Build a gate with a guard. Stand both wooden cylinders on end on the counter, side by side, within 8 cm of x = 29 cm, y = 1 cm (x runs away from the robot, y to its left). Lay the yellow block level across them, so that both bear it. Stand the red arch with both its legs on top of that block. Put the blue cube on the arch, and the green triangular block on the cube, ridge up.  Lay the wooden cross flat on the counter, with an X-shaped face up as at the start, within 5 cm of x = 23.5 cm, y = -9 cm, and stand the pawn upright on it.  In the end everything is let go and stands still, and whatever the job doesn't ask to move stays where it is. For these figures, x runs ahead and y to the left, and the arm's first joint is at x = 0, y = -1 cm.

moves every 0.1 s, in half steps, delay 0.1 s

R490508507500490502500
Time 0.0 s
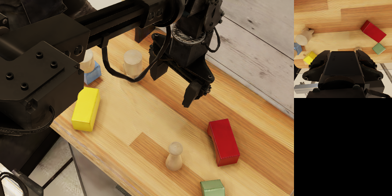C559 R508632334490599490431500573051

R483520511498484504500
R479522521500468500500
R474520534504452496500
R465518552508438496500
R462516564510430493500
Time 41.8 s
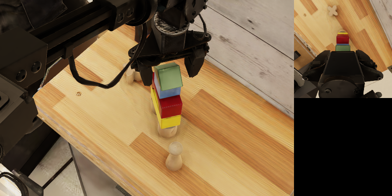C559 R506625336499600501403499476050

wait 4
R500480502
R500458504502500498500
R495440514504498498500
R490428527504496496500
R473460556504488496500
R459502581504482498500
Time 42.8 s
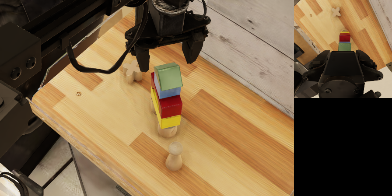C559 R504617338498600500403498475050

R447554581500478500500
R442592572496480502500
R453608551496486502500
R462612532496490504500
R477598513496496504500
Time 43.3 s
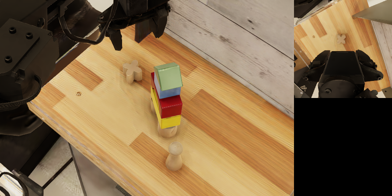C559 R495631354500600502408501462050

R488582505
R492556500
R494540500
R496516502
R500502502
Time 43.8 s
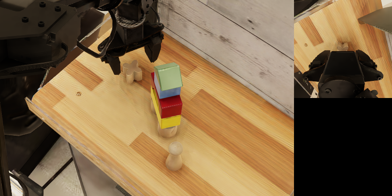C559 R494646355500600500408500460050

hold
R500498504
R500498504
R498498504
R498498504
R500498504
R498498504
R500498504
R498498504
R500498504
R500498504
R500498504
R498498504
R494510506502506500500
R492524504502510500500
R494534504502508502500
R494538498
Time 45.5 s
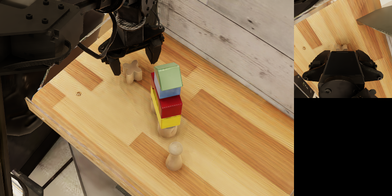C559 R494649356500600501407500463050

R494534498
R492526498
R496512500500500500464
R500500502500500500464
R500498504500500500477
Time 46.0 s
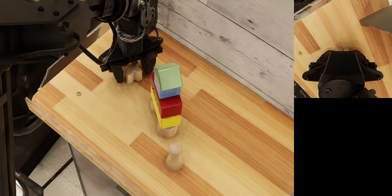C559 R493654355499600501407500464032

R500498504500500500490
R498500502500500500491
R498500502500500500491
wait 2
R500478504502500500490
R502456508
R502424502502500498490
R506398502506500494490
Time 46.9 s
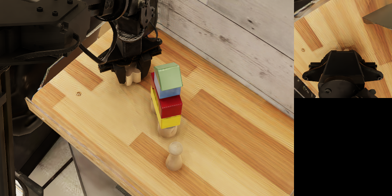C559 R492652354497600497407496464025

R495382478506508496490
R483382453504514498490
R479406421504526496490
R478436395502534496490
R487468383504538496490
